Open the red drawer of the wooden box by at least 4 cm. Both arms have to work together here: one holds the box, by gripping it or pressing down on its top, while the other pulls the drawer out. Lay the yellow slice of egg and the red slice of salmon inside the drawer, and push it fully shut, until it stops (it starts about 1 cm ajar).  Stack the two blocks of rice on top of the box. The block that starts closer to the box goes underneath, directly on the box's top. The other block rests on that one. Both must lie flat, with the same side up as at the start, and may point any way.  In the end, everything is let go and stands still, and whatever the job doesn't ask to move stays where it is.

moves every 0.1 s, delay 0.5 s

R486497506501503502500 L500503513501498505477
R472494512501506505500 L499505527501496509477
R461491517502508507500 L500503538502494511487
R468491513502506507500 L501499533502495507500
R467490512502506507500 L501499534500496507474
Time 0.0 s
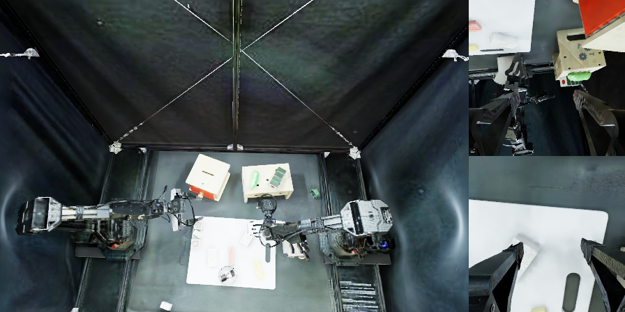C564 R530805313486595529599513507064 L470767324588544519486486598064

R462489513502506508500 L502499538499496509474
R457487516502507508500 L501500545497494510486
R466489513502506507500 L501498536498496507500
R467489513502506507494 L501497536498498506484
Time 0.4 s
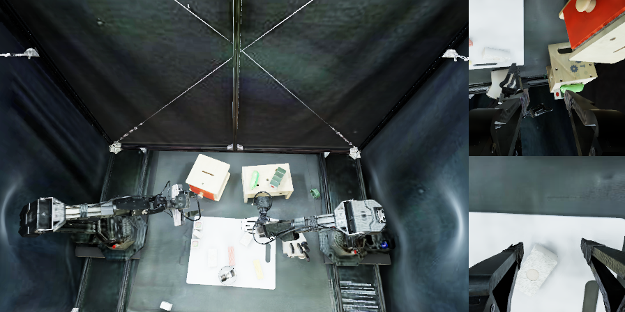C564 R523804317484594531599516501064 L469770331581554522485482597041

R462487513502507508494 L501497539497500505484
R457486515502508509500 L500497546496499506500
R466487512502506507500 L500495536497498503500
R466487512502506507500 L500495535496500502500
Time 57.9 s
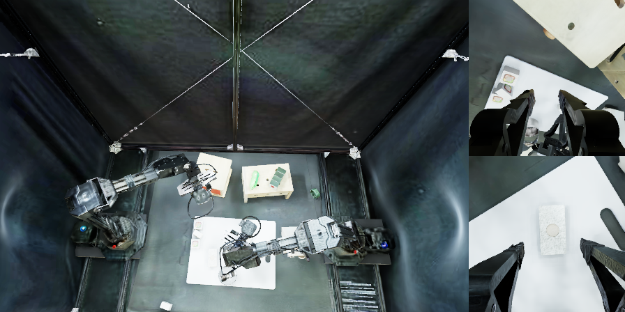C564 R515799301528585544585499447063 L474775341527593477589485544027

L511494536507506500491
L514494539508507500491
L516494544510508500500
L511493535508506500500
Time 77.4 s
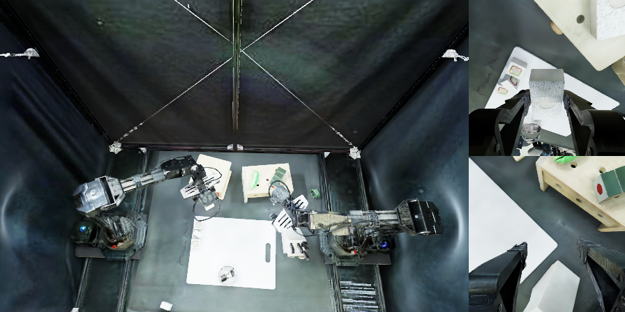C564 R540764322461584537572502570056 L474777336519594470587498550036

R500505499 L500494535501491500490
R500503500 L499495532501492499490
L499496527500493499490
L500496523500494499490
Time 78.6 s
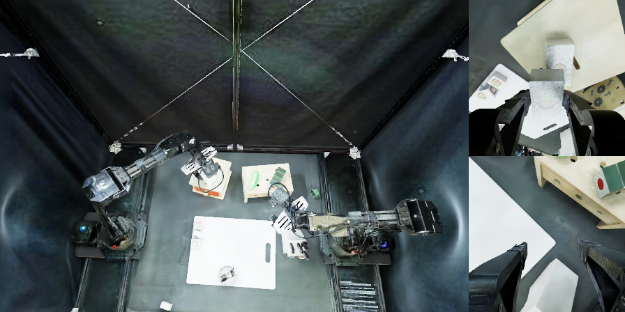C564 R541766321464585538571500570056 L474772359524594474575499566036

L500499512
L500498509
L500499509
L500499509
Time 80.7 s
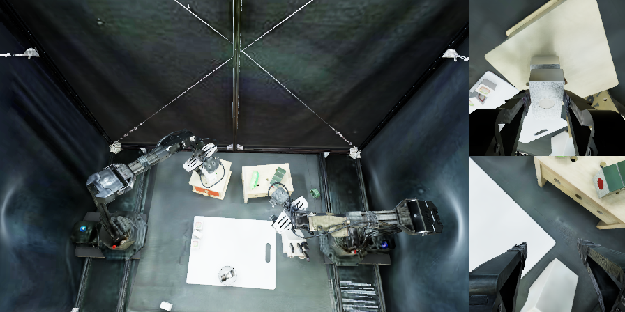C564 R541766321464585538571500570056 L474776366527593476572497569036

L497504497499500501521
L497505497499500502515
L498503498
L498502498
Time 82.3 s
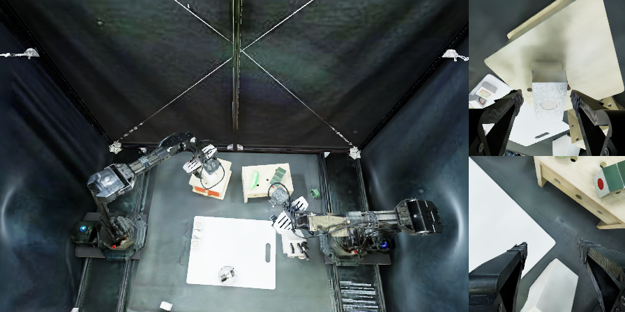C564 R541766321464585538571500570056 L473779365525594475572499569056

L475472487
L487486495
L496496500
L498498501
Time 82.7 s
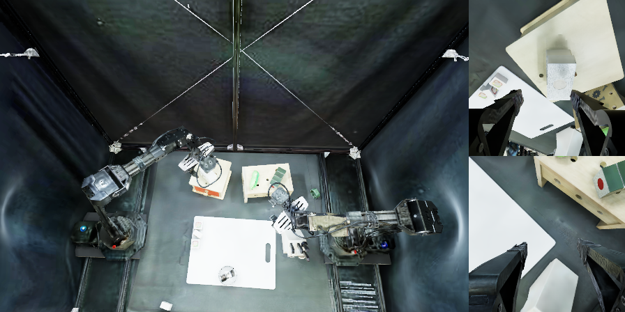C564 R541766321464585538571500570056 L470768362524594475572500569056

L499497501
L499498501
hold
hold
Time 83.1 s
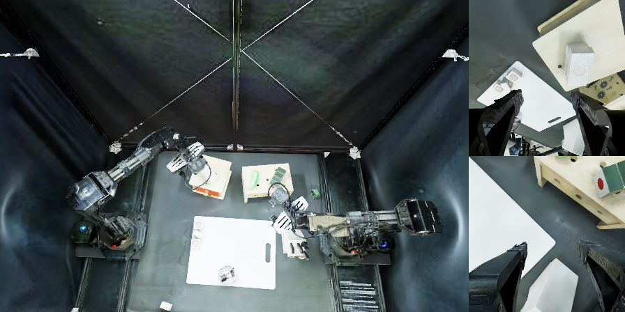C564 R541766321464585538571500570056 L463760358525594475573499569056

hold
hold
hold
hold
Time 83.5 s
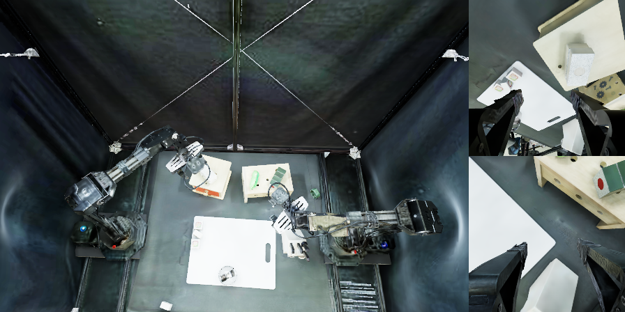C564 R541766321464585538571500570056 L462759358526593476572498569056

hold
hold
hold
hold
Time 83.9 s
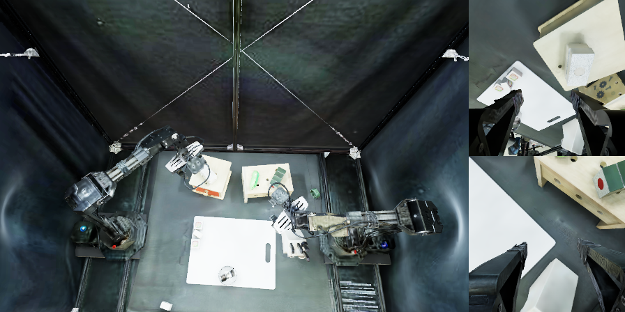C564 R541766321464585538571500570056 L462759358526593476572498569056

hold
hold
hold
hold
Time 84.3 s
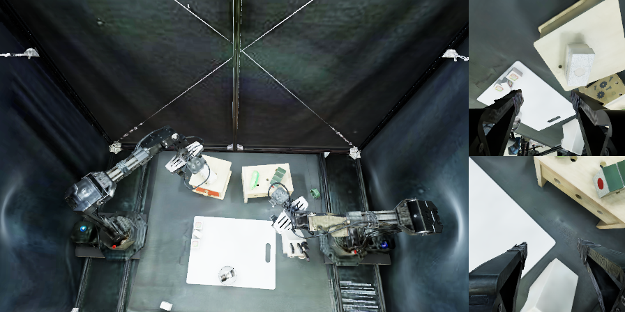C564 R541766321464585538571500570056 L462759358526593476572498569056

done
